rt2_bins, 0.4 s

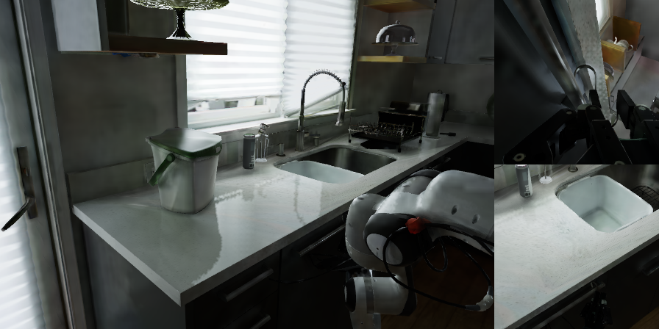R 664 -324 -69, 62 -57 54, -78 -34 53, 24. Camera 52 612 470, 76 -58 -29, -60 -80 2

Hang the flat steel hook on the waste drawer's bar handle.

0 123 127 121 128 128 128 254
